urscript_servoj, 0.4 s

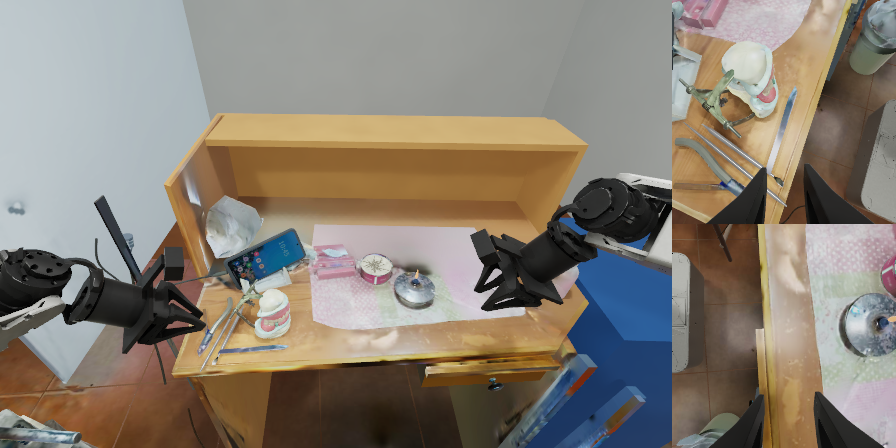R joints -87 -69 91 117 -35 -37 55, 506 -181 159, 11 47 -88, 99 -1 11, 31. L joints 41 88 -53 -120 55 27 39, 476 280 137, 28 -65 -71, -92 -40 0, 23. Torso joints -438. Base. Camera 155 61 576, 79 0 -61, 0 -100 0
servoj([-1.5216, -1.2111, 1.5949, 2.0377, -0.6110, -0.6411, 0.9577]) # right
rq_move(169) # right
servoj([0.7137, 1.5407, -0.9201, -2.0898, 0.9675, 0.4721, 0.6832]) # left
rq_move(191) # left
set_torso([-0.438])
set_base([0.000, 0.000, 0.0000])

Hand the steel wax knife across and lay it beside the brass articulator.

halt
